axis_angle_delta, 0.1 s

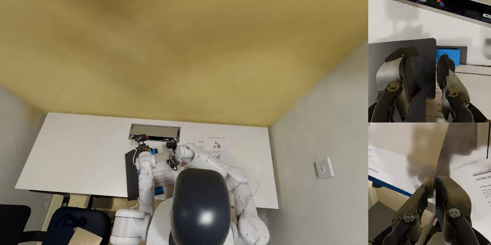R 352 139 102, -11 42 -90, 23 -87 -44, 8. L 438 319 162, 59 28 -76, 29 -95 -12, 20. Camera 75 31 1362, 43 3 -90, 7 -100 0

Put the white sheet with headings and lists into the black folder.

right position: -0.4 1.9 -1.2; rotation: -0.90 -0.41 -0.15 1.1; gripper: 0.2
left position: 0.0 0.0 0.0; rotation: 0.78 0.62 -0.09 0.1; gripper: 1.7
